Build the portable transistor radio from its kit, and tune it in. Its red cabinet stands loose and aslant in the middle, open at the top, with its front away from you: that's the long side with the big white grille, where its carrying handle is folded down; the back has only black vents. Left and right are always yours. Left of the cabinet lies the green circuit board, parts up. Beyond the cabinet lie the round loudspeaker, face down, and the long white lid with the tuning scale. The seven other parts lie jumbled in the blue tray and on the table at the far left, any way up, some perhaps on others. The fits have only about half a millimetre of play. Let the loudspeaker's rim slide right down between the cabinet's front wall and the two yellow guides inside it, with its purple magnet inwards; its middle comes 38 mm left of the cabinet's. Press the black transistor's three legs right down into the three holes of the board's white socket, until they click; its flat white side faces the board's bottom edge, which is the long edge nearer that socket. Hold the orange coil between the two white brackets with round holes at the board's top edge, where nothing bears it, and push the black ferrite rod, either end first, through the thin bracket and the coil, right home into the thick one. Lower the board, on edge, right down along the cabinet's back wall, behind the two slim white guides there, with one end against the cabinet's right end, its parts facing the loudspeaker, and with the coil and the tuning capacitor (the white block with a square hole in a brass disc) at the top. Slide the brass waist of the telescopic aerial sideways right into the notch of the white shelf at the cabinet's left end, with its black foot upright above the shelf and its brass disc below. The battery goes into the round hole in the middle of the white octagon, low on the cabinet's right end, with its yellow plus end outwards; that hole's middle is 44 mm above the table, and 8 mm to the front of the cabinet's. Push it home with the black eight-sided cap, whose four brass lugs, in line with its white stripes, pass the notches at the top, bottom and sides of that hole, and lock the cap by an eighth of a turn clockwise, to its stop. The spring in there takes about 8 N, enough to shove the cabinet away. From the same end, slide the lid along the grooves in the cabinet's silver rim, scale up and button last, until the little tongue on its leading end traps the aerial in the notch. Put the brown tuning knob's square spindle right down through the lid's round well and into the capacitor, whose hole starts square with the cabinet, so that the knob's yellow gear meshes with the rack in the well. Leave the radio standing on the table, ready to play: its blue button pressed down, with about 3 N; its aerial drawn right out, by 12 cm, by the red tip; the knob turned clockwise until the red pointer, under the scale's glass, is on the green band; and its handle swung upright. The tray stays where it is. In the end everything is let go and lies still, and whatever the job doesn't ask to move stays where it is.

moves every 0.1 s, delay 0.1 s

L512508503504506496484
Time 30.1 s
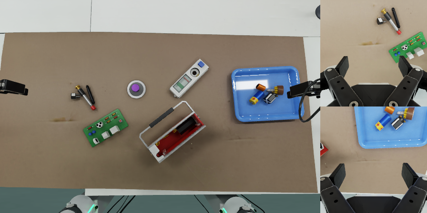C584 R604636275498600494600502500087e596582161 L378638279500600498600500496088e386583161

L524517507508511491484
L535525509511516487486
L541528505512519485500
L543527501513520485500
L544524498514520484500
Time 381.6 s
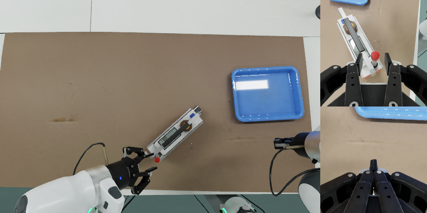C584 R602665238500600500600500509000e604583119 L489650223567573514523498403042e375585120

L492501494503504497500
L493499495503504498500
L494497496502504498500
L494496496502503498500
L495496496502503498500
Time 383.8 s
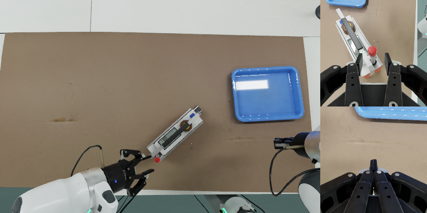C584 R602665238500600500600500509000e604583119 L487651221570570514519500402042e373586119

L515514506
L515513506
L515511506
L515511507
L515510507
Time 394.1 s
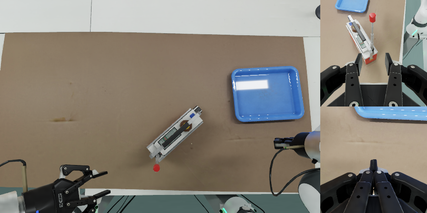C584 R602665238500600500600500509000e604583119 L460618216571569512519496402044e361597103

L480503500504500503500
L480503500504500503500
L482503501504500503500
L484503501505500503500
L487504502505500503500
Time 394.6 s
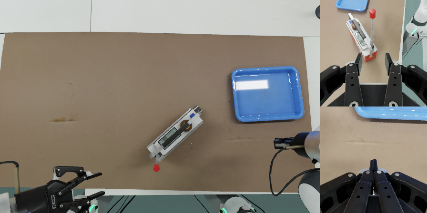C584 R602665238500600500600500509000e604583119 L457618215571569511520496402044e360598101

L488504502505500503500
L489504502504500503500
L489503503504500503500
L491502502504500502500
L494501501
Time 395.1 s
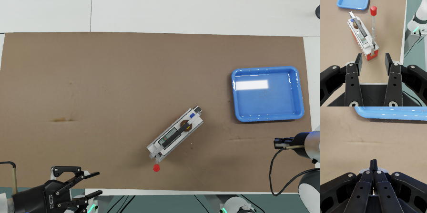C584 R602665238500600500600500509000e604583119 L455618216570570513519499402044e360599100

L497501499
hold
hold
hold
L502500501
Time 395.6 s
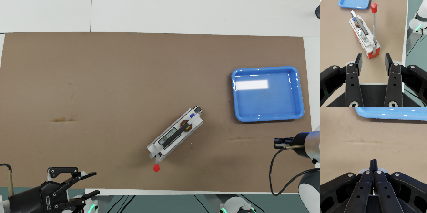C584 R602665238500600500600500509000e604583119 L453619216570570514519501402044e360600099

L502499501
L502499501
L502499501
L502499501
L502499501
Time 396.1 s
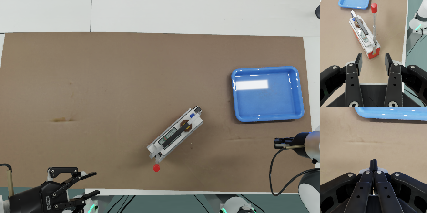C584 R602665238500600500600500509000e604583119 L453619216570570514519501402044e360600099

L502499501
L502499501
L501499502
L501499502
L501499502
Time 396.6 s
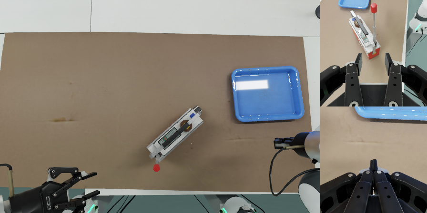C584 R602665238500600500600500509000e604583119 L453619215570570514519501402044e360600099

L501499502
L501499502
L501499502
L501499502
done
